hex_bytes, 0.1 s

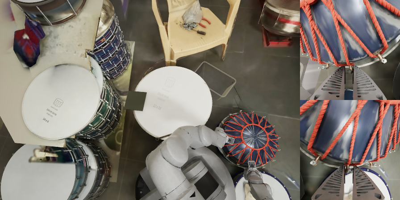R 601 1411 -51, 34 91 22, 94 -35 -2, 24. L 415 1410 203, 30 92 25, -33 35 -88, 23. Base. Camera 1204, -8 94 32, 100 8 0

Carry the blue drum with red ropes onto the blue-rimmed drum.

80780A800800800800FFF7F9809801800800800FFF800800800
